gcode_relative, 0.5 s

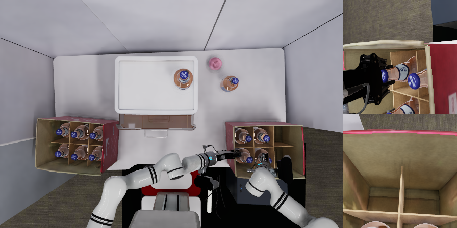R 246 -438 226, 4 -39 -92, -99 -11 0, 27. L 289 -288 259, 5 -77 -64, -3 64 -77, 19. Camera 483 -62 1400, -2 3 -100, -2 -100 -3

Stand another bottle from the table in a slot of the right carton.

T1 G91 G1 X0.2 Y-0.4 Z-9.3 A-0.2 B0.2 C0.0 S44.9
T2 G91 G1 X0.0 Y-0.3 Z0.4 A0.0 B0.0 C0.0 S0.0
